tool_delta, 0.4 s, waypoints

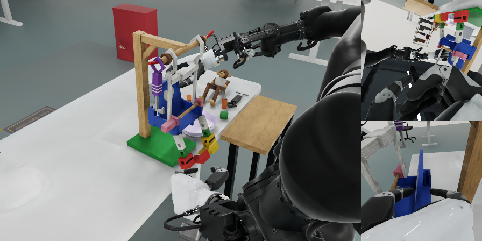R -12 469 910, -47 33 -82, -85 9 52, 28, tips -3 105 203, -6 156 209, -16 119 142, -33 122 143, -50 129 144. L 53 476 536, 30 5 95, -92 30 27, 29, tips 40 106 199, 44 159 203, 41 120 137, 59 124 134, 77 131 132. Camera 686, 1 55 84, 100 -1 0

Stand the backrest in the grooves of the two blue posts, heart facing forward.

R498499501504503512472t500507498i500493497 L500500500500500500506t500500500i500499500
